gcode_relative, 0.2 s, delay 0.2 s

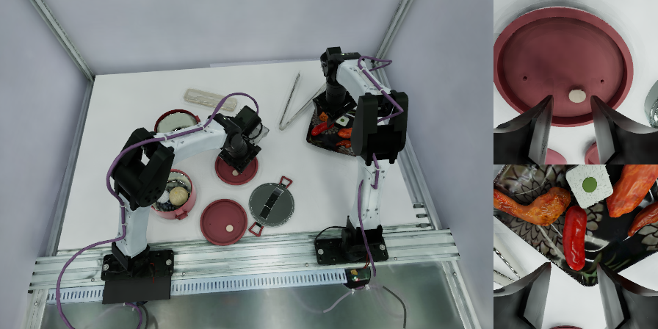R 429 -304 77, 10 -23 -97, -90 -43 1, 54. L 290 9 34, 19 -18 -97, -71 -70 -1, 44. Camera -151 -8 888, 46 -2 -89, -7 -100 -2

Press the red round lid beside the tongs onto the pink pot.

T1 G91 G1 X0.0 Y0.0 Z0.0 A0.0 B0.0 C0.0 S54.7
T2 G91 G1 X0.0 Y0.2 Z-0.8 A-0.1 B-0.1 C0.0 S44.4
